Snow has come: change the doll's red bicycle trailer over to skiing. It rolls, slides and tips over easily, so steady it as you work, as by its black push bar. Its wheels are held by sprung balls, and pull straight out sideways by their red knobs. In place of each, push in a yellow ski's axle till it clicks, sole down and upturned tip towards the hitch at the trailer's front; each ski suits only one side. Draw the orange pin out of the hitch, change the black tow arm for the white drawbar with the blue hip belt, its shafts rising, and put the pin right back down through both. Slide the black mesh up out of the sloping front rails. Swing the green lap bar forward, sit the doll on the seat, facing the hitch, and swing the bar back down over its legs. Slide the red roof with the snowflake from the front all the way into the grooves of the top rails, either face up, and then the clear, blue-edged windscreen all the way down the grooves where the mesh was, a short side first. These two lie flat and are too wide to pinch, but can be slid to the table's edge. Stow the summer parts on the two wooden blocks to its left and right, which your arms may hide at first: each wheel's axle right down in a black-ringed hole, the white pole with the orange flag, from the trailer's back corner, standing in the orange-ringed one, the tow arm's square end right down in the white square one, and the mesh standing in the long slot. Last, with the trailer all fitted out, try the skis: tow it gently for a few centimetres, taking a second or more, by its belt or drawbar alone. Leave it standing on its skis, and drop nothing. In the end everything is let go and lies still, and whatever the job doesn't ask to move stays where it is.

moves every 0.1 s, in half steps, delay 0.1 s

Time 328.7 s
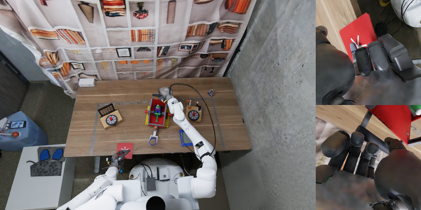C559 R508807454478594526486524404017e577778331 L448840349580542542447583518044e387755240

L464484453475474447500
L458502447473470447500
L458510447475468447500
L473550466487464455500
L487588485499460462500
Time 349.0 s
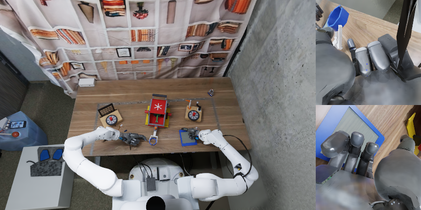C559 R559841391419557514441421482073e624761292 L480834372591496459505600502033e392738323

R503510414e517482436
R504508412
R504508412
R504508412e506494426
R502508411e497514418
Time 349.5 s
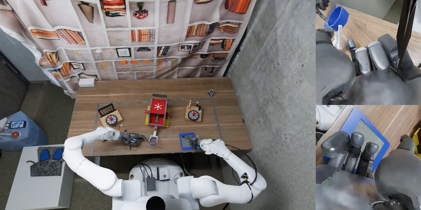C559 R560841374419557514441421482073e628755279 L480834372591496459505600502033e392738323

R501506413
R500506436
R499504462
R499496482
R500490489e496508489
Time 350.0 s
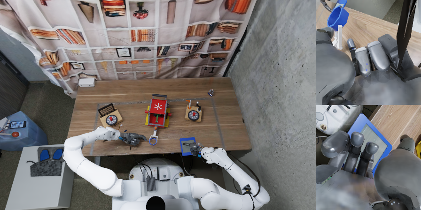C559 R560841361419557513441421482073e627756266 L480834372591496459505600502033e392738323

R500490496e497510492
R499494502
R498496504
hold
hold
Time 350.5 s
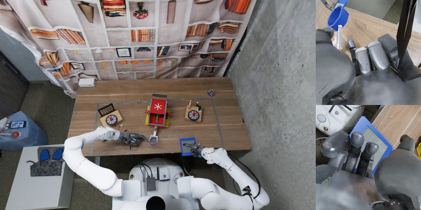C559 R560841359419557512441421483073e627757265 L480834372591496459505600502033e392738323

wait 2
R500504500
R500508500
R500510496
R501512494
R501508472
R502506451
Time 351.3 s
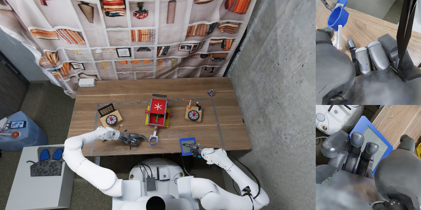C559 R560841359419557513441421482073e626758264 L480834372591496459505600502033e392738323

R501506452
R501504468
R499482471494506499500
R498460464492512499500
R495468437493536506500
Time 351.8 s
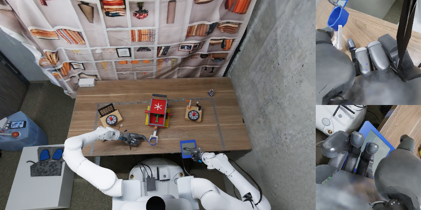C559 R560840351420558514441421486073e624757254 L480834372591496459505600502033e392738323

R497490411492558508500
R501518409497566521500
R506526433512566527500
R523544453517566531500e368484348
R521556461517564536500
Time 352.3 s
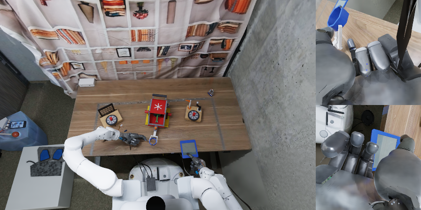C559 R563840337431542559454412509073e603761222 L480834372591496459505600502033e392738323

R526558481521564537500
R519554491520562539500
R512544497517550536500
R509534504517542531500
R509530508517540527500
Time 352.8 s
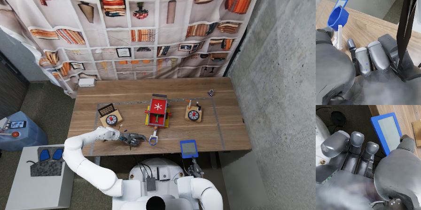C559 R568849336456514589484401507073e579763208 L480834372591496459505600502033e392738323

R508530508516538529500
R502520505510522517500
R502510501502508505500
hold
hold
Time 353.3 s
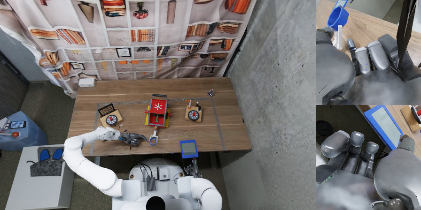C559 R570853338474500597500400500073e568768208 L480834372591496459505600502033e392738323

hold
R500500500500500500460
R500500500500500500460
R500500500500500500480
hold
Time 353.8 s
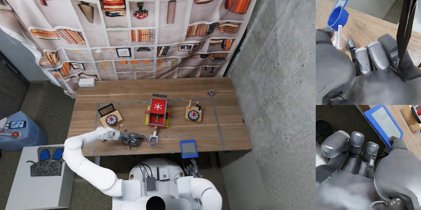C559 R570853338474500597500400500032e568768208 L480834372591496459505600502033e392738323

hold
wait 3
R497500512 L514498493499500502500
R495500526 L527498488500500504500
R489498545 L544494480500502504500
R487496555 L552492477499500506500
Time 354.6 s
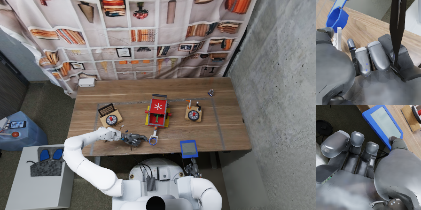C559 R570853341474501597500400501032e568770209 L483835371591498459503600502033e392737323

R490496537 L536492483
R495496515 L515492491
hold
hold
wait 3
R498502499500502500469 L499498502500500500465
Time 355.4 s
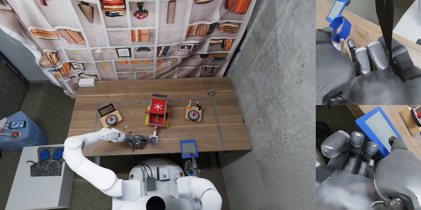C559 R568853347474500597500400500032e567774213 L489834368591500459501600502033e392737324

R498502499500502500469 L499498502500500500465
R500502500500502500495 L500500500500500500487
L500500500500500500487
L499500502500500500487
hold
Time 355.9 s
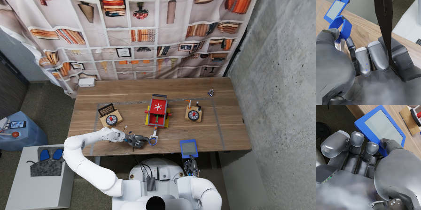C559 R568853347475500597500400500002e568774213 L489834368591500459500600501016e392737324

L500500500
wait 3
R497458501500498500500
R494416504500496500500
R465392535506474501500
R438396562511452500500
R423406580514440498500
R422408588515436496500
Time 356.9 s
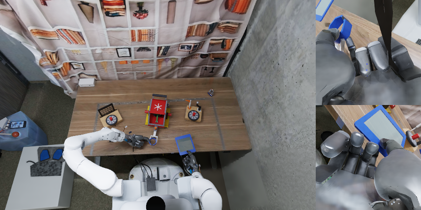C559 R559836353455498589502400499001e578773215 L489834368591500459500600501016e392737324

R421408590515434496500
R423404591518434493500
R425404585524434486500
R425402576525434483500
R429400567529438478500
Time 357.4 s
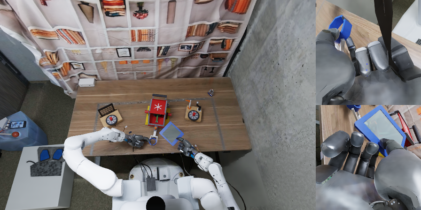C559 R538817371414494551500401488001e604780245 L489834368591500459500600501016e392737324

R432400560533440475500
R433410553532440472500
R436416557533442469500
R441428566532446466500
R442438568531446464500
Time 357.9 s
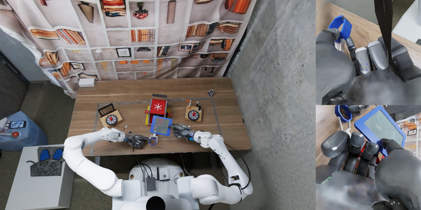C559 R523798385400510503490408461001e618773285 L489834368591500459500600501016e392737324

R445452576530448461500
R445458581532448457500
R447464586531448455500
R443466584528446451500
R454472576523448447500e429378641
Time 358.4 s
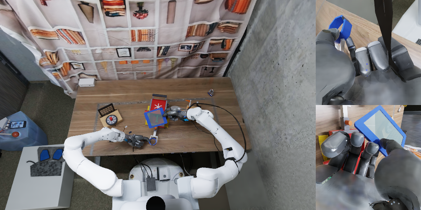C559 R512790403416545471483426435001e612756322 L489834368591500459500600501016e392737324

R461474568521452443500
R475478561516456439500
R480482555514462438500
R486484551512464438500
R490486548512464438500
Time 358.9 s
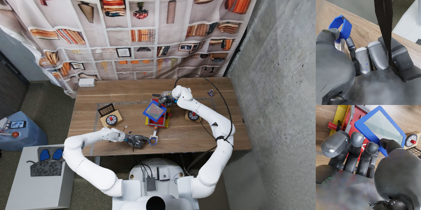C559 R506786419462582456480447418001e591730348 L489834368591500459500600501016e392737324

R493486551512466438500
R492488553513466436500
R494492533506480461500
R498496510502494486500e463476499
R506500501e496486498
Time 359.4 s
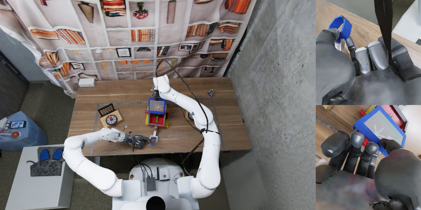C559 R503783430511591461482463409001e563714355 L489834368591500459500600501016e392737324

R503498497
R500498496
R498500495
R498502495
R498502495
hold
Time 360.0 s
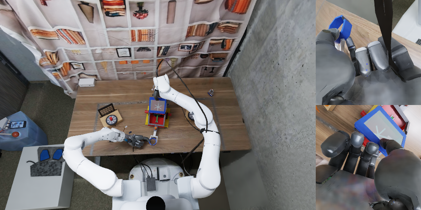C559 R504783430512591461481463409001e563712354 L489834368591500459500600501016e392737324

hold
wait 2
R502504501496506498500
R504510500495512496500
R502520496497508497500
R498528490
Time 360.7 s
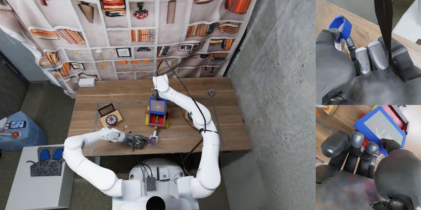C559 R504784430511590459477462411001e561712354 L489834368591500459500600501016e392737324

R499526493e498494499
R501520498e495488498
R504512502
R501512498
R499516493
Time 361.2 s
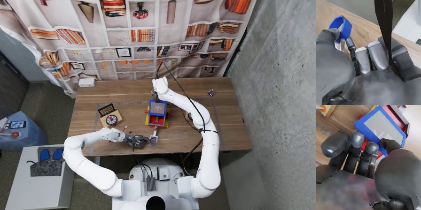C559 R504789428511590458476461411001e560712354 L489834368591500459500600501016e392737324

R500518491
R501514494
R499508497
hold
hold
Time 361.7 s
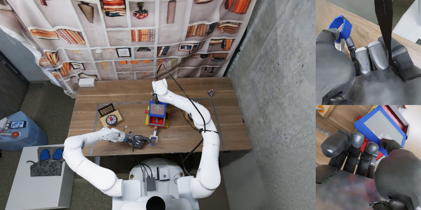C559 R504792427511590458476461411001e561713354 L489834368591500459500600501016e392737324

hold
R499518493
R496536483
R497548477
R498550475
R498548475
R498548475
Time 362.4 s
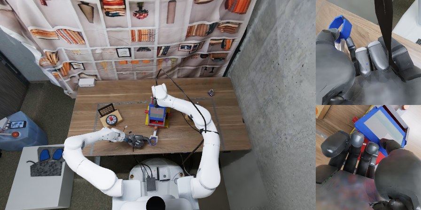C559 R503800423511590458476462411001e563717355 L489834368591500459500600501016e392737324

R498550475
R498552475
R498534484
R500514491
R501504498
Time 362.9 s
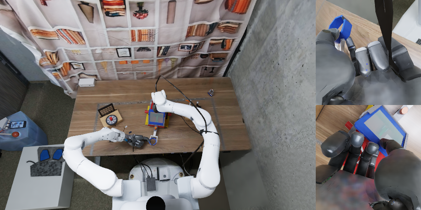C559 R502809419511590458476462411001e565721355 L489834369591500459500600502016e392737324

R501504498
R501504498
R501504498
R501504498
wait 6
R501502498500502500520
R501502498500502500520
R501504498498500499513
hold
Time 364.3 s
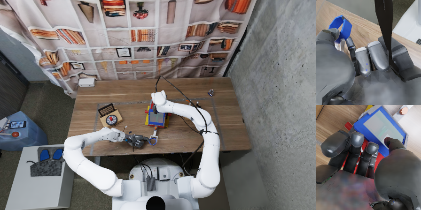C559 R503810418511590458476461411016e565722355 L489834369591500459500600502016e392737324

R499496502
R497496501
R497496501
R499496502
R499496502
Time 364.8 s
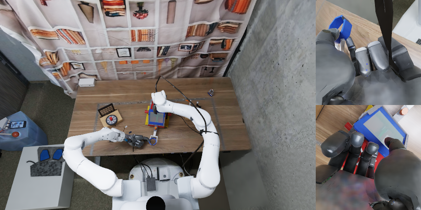C559 R503810418511590457476461411017e565721355 L489834369591500459500600502016e392737324

R497468512
R495440522
R533444539504502502500
R573466547505504502500
R612496547504510502500
R622512545504510502500
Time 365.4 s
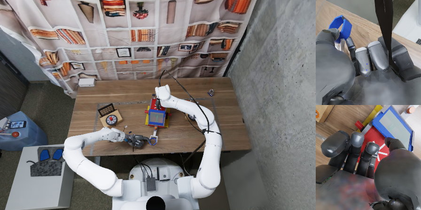C559 R514802426509590458474462411017e570718354 L489834369591500459500600502016e392737324

R624520541504510502500 L500500496
R625522540504510502500 L498500490
R598518530503508499500 L498500486
R575512524503506499500 L498500484
R534506513 L499500482
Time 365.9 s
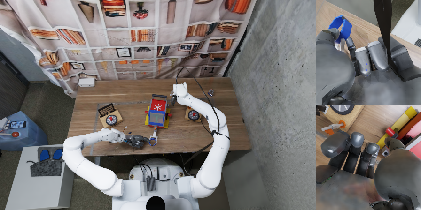C559 R537806434506591460469464412017e583720351 L488834367591500459500600502016e391736323

R515502506 L499500482
L499500482
L499500482
L499500482
L499500482
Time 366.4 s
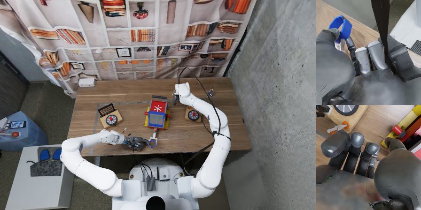C559 R540806435506592460469464412017e584720351 L488834364591501459500600502016e390736321

L497500481
L498500479
L499500482
L499500482
L499500482
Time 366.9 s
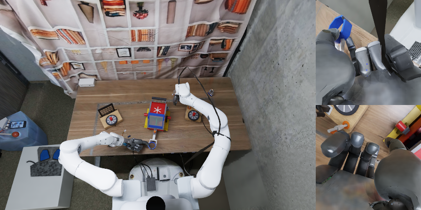C559 R540806435506592460469464412017e584720351 L487834360591501459500600502016e388736318

L499500482
L499500482
L499500482
L499500487
L501500492
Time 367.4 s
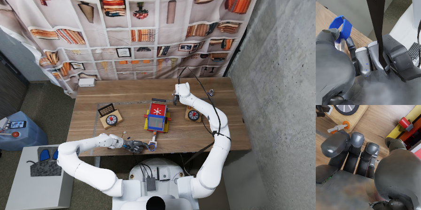C559 R540806435506592460469464412017e584720351 L487834357591501459500600502016e387736316

L500500496
L500500496
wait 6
L500500500500500500523
L500500500500500500523
L500500500500500500517
hold
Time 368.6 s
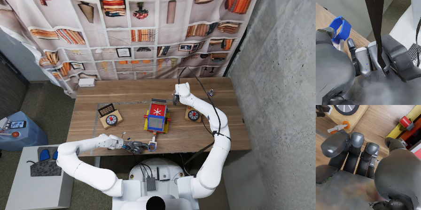C559 R540806435506592460469464412017e584720351 L487834356591500459500600501031e387736315

hold
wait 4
L478494510
L455488517
L441488524
L441488524
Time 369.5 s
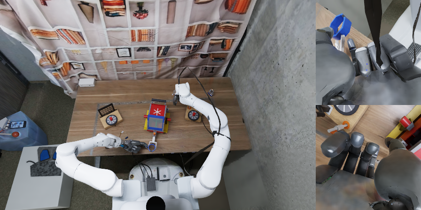C559 R540806435506592460469464412017e584720351 L482832358591500459501600502033e386735314

L444488523
L446488522
L468494514
L489500506
hold
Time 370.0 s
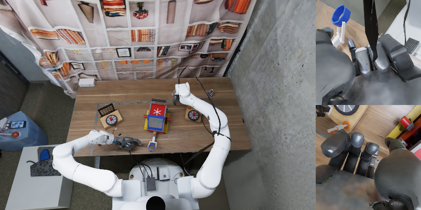C559 R540806435506592460469464412017e584720351 L471830363591500459500600502033e384732311

hold
hold
hold
hold
hold
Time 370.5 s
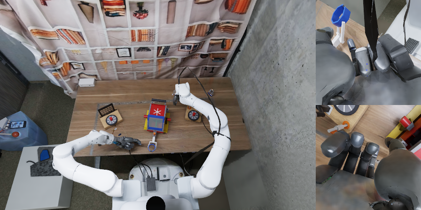C559 R540806435506592460469464412017e584720351 L471830363591500459500600502033e384732311

hold
hold
hold
hold
hold
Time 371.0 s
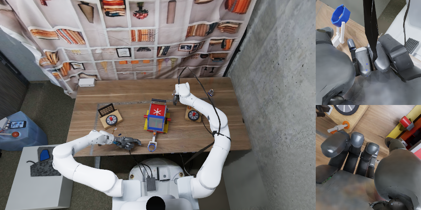C559 R540806435506592460469464412017e584720351 L471830362591500459500600502033e384732311

hold
hold
hold
hold
hold
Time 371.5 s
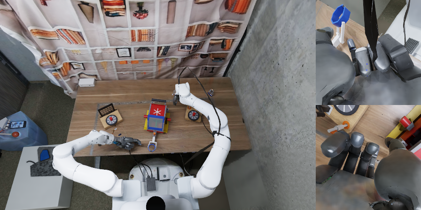C559 R540806435506592460469464412017e584720351 L471830362591500459500600502033e384732311

done
